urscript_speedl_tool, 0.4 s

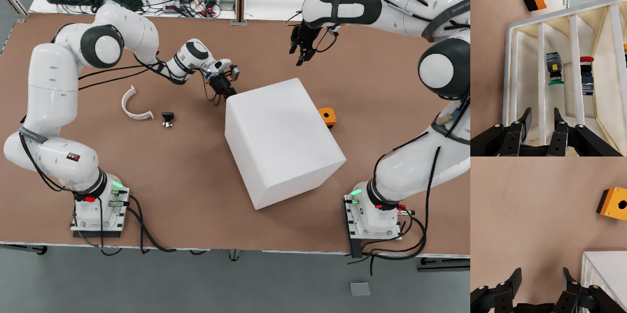R 254 834 808, -17 98 -6, 35 1 -94, 63. L 37 953 629, 60 28 -75, 12 -96 -26, 36. Camera 1066, 1 91 41, 100 -1 0

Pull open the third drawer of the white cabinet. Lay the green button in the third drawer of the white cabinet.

speedl(in_tool([0.000, 0.000, 0.000, 0.00, 0.00, 0.00]), a=5) # right
rq_move(76) # right
speedl(in_tool([0.000, 0.001, -0.026, 0.00, 0.01, 0.00]), a=5) # left
rq_move(152) # left
